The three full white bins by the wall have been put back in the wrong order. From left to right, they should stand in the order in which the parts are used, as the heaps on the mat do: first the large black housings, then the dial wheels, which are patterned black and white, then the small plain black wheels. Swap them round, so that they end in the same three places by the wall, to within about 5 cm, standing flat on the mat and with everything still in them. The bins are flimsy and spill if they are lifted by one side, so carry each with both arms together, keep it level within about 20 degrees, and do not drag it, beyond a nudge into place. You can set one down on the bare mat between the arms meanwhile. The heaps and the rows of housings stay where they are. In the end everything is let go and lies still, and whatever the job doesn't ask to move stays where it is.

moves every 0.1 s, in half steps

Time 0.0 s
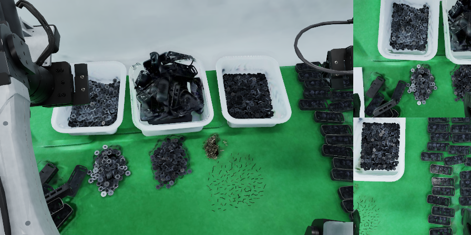C558 R582620345498589546600499507098 L444618333497587550600498509098

R472508501 L493508509
R445516504502500502500 L486516517498500498500
R405524506503502506491 L476528532498502496492
R383524506507508509491 L467536541499504494492
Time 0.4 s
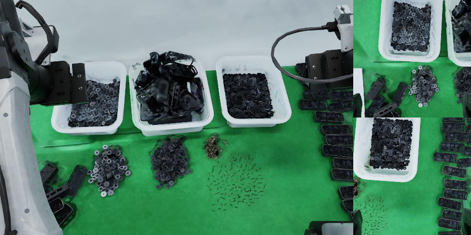C558 R571625346494590544599500513092 L441622336497587549599497510093

R367528504507514511489 L463542544499504492490
R365530504507520511493 L465544547499506492493
R365534506507522511490 L467542549499508490490
R366540512505524511493 L467542549499508490493
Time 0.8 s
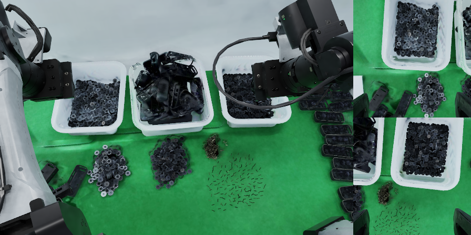C558 R545631347489588547599504515079 L434630343501589546599494510081

R366546516503524510490 L464542550499508490491
R364546516505524511493 L464540550501508490494
R362544515505522511490 L464538552501508490491
R362540515507520511493 L464534552503508492493
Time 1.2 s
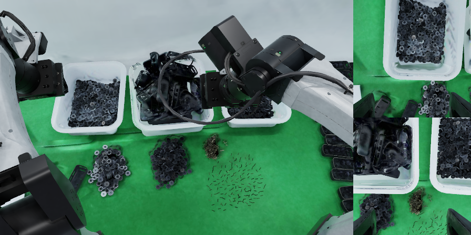C558 R520641348489588546599506511066 L428640350506591541599489509069

R357532521509518513490 L462528556505508492491
R350518526512518515493 L459522560509506493494
R348516528512516517490 L457522564509506495491
R348520528512516517493 L459526562509506495493
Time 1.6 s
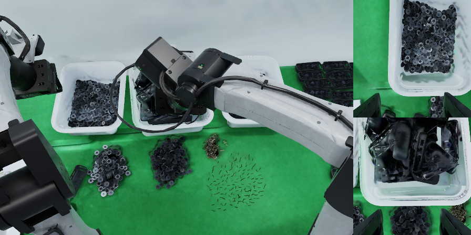C558 R495650350488587548599510508053 L422649358510592539599486508058

R348528528512514515490 L461530564509506495491
R348530530512512515493 L461534564507506493494
R362532531510512515492 L465536565509506493493
R380534535511510513495 L469538561509506495500
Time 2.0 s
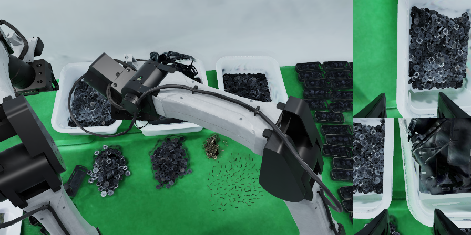C558 R474659354486585550599513506043 L418657365514592537598482506049

R416526535509510511500 L481532550508504497500
R444520532509508509500 L487524545510504499500
R467502523507506509500 L492506533510502499500
R478486516507504509500 L498496522508502497500
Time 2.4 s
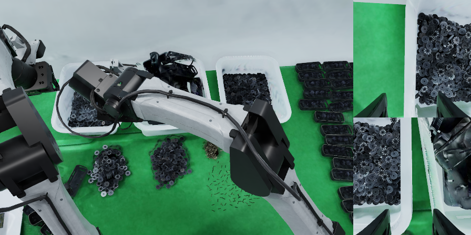C558 R465666358485584551599515503041 L415664370515592537598482506047

R485480512507504507500 L500490516508502497500
R485480512507504507500 L502490518508502497500
R487482511507504507500 L500490516508502497500
R487484511507504507500 L500490516506502499500
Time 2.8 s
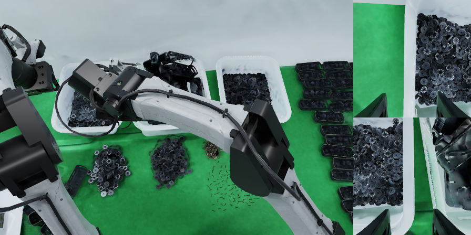C558 R464665358484584552599516504041 L415664370515591538598482506047

R489486511506504505500 L500490516506502499500
R489488509506504505500 L500490516506502499500
R489488509506504505500 L498490516506502499500
R491488509506504505500 L498490516506502499500
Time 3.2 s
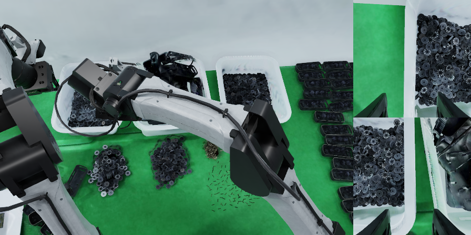C558 R464665358484584552599517503041 L415665371515591538598482506047

R491488509506504505500 L500490514506502499500
R491488509506504505500 L500488514508502499500
R491488509506504505500 L501488512508502499500
R491488509506504505500 L501488512506502499500
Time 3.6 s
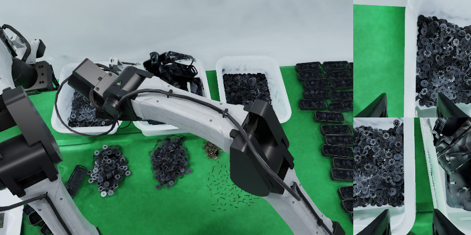C558 R464665358484584553599517503041 L415665371515591538598482505047

R489488507506502505500 L501490510506502499500
R491492505 L501488510506502499500
R496498502 L501490510506502499500
R496498500 L501490510506502499500
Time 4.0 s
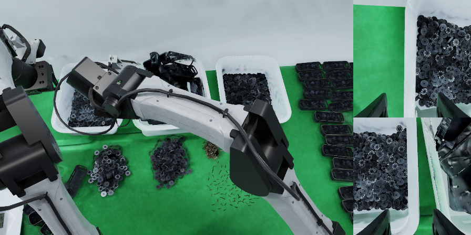C558 R463664359483582554598518502041 L415665371515591538598481505047

L501490510506502499500
L501490510506502499500
L501490510506502499500
L501490508
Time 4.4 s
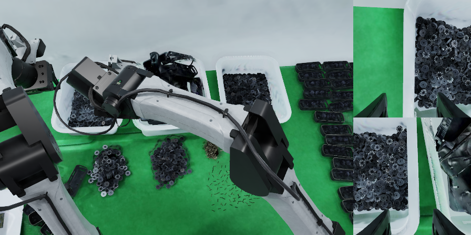C558 R463664359483582554598518502041 L415664371516591539598481505047

L499490508
L499492506
L497492506
L498494504
L498494504
L498494504
L498494504
L498494504
L498494504
